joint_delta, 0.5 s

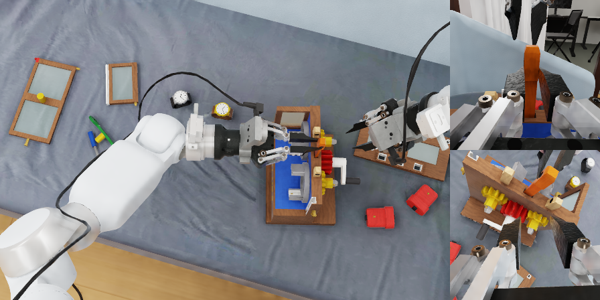R joints 10 56 -56 63 14 24 -66, 544 -56 264, -11 56 -82, 72 61 33, 29. L joints 29 -64 22 -48 -49 -31 62, 523 7 239, 24 -97 0, -97 -24 0, 14. Camera 85 59 1417, 31 9 -95, 27 -96 0

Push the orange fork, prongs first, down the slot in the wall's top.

R500500500500500500500501 L502480494541490476520497
